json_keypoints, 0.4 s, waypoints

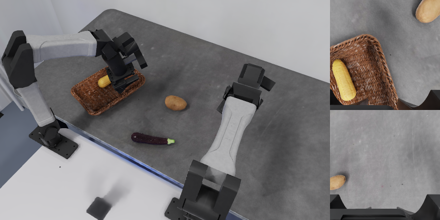R 296 -274 202, 56 4 -83, -14 -98 -14, 47. L 284 183 119, 28 -4 -96, -60 -79 -14, 56. Camera -221 -313 895, 52 28 -81, 48 -88 0
{"right": {"points": [229.0, -278.6, 301.9, 300.5, -240.8, 207.1, 291.4, -306.6, 197.7]}, "left": {"points": [250.4, 187.6, 234.4, 261.5, 152.6, 113.9, 307.1, 213.1, 124.9]}}

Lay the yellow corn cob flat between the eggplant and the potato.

{"right": {"points": [229.0, -278.6, 301.9, 300.5, -240.9, 207.1, 291.4, -306.5, 197.7]}, "left": {"points": [272.0, 230.1, 240.7, 299.1, 205.4, 120.2, 329.9, 273.4, 137.5]}}
